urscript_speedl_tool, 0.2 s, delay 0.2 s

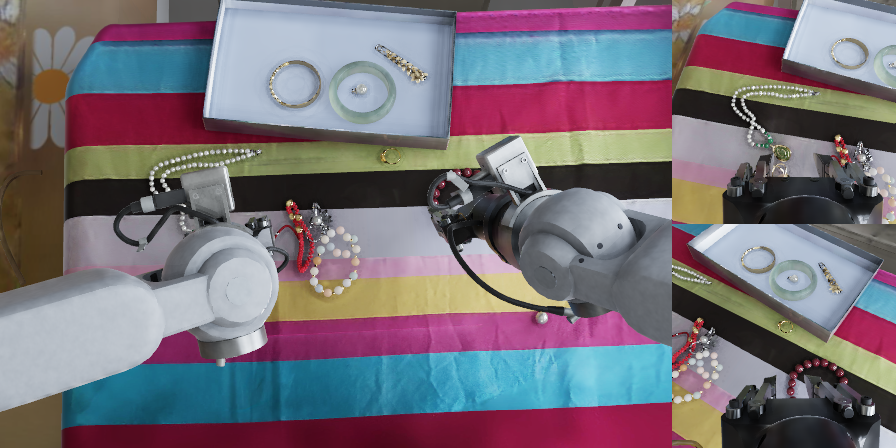R 123 1057 397, -29 85 44, 84 0 54, 31. L -116 1052 363, -6 88 47, 98 -4 20, 45. Camera 1119, 0 94 33, 100 0 0

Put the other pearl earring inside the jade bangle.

speedl(in_tool([-0.124, 0.024, -0.069, -0.04, -0.03, 0.11]), a=5) # right
rq_move(169) # right
speedl(in_tool([-0.020, -0.007, -0.006, 0.23, -0.03, -0.38]), a=5) # left
rq_move(122) # left
